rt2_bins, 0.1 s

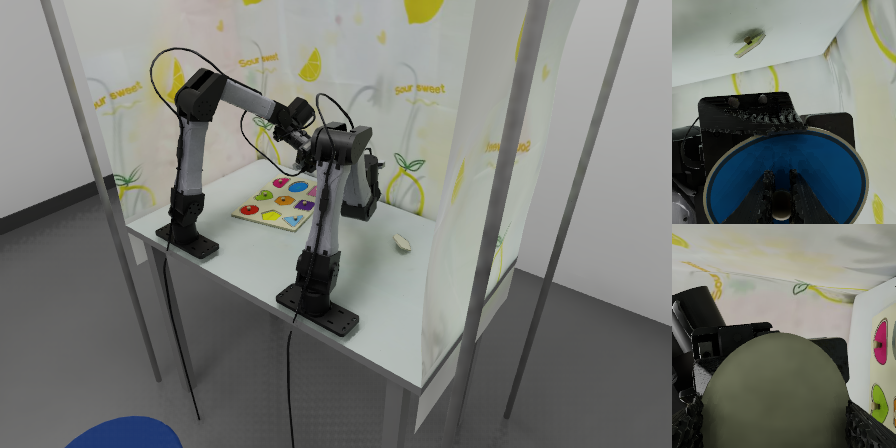R 378 -2 170, 42 91 5, 10 0 -99, 59. L 376 15 169, 8 -91 -41, 97 -1 23, 10. Camera -633 -763 787, 67 51 -54, 60 -80 0

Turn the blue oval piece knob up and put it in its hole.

0 128 127 127 127 129 128 204 128 128 128 128 128 128 255
